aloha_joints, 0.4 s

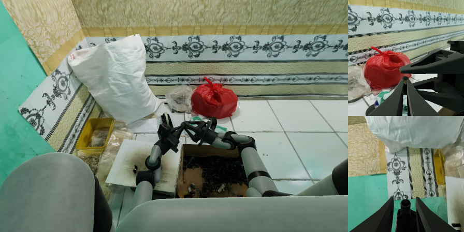R joints 3 -5 10 -74 62 64 -30, 553 6 261, 54 84 4, -8 10 -99, 27. L joints 19 1 -1 -85 -2 -31 -46, 537 28 264, 71 -70 13, -70 -72 -5, 4. Torso joints 102. Base. Camera 62 60 818, 70 0 -71, -1 -100 -1
[0.337, 0.009, -0.025, -1.478, -0.036, -0.541, -0.800, 0.05, 0.053, -0.083, 0.171, -1.296, 1.086, 1.120, -0.523, 0.30, 0.102, 0.000, 0.000, 0.000]

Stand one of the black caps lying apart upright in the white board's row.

[0.355, 0.020, -0.025, -1.517, -0.028, -0.542, -0.807, 0.01, 0.060, -0.076, 0.176, -1.316, 1.098, 1.132, -0.524, 0.31, 0.102, 0.000, 0.000, 0.000]
